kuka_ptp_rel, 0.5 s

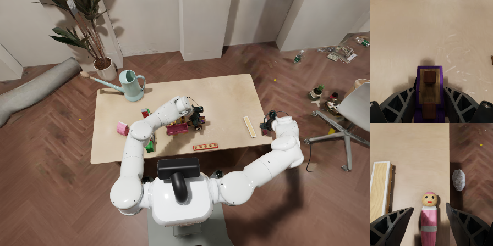R joints 5 -27 -61 -52 103 11 27, 463 -569 50, 49 6 -87, 13 -99 0, 46. L joints 9 -91 20 -44 -59 26 -41, 517 -138 83, 5 -49 -87, -99 -11 0, 31. Camera -138 -21 1304, 46 -1 -89, -6 -100 -2

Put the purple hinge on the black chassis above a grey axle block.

R: GRIP(45.9)
L: PTP_REL {A1 0.46, A2 -0.43, A3 0.15, A4 0.87, A5 0.14, A6 -0.42, A7 -0.08}
L: GRIP(0.0)
